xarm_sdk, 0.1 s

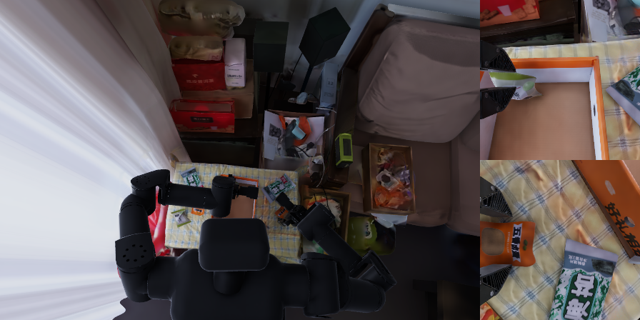R 279 -222 12, 16 21 -96, 79 -61 0, 61. L 389 40 87, 37 -4 -93, -92 8 -38, 21. Camera 38 -21 1417, 33 2 -94, 7 -100 0
right.set_servo_cartesian([278.9, -222.2, 12.4, -180.0, -15.4, 52.1])
right.set_gripper_position(476)
left.set_servo_cartesian([389.3, 39.6, 87.2, -157.9, -0.1, -95.1])
left.set_gripper_position(164)

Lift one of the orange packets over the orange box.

right.set_gripper_position(432)
left.set_servo_cartesian([403.6, 38.4, 86.8, -155.4, 0.0, -95.0])
left.set_gripper_position(296)
